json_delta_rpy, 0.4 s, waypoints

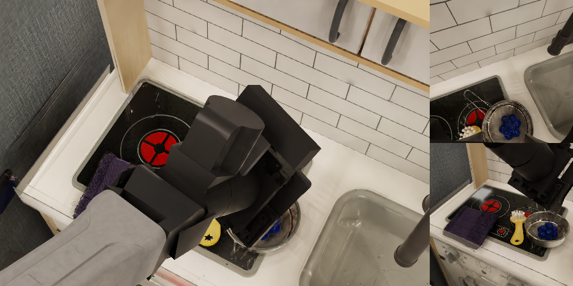R 364 -76 96, 65 -26 -72, -39 -92 -2, 57. Camera 84 -177 828, 40 21 -89, 48 -88 0

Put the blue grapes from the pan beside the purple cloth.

{"arm": {"position": {"x": -8.7, "y": -9.2, "z": -32.0}, "rotation": {"roll": 0.4, "pitch": 3.3, "yaw": -3.5}, "grip": 0.80}}
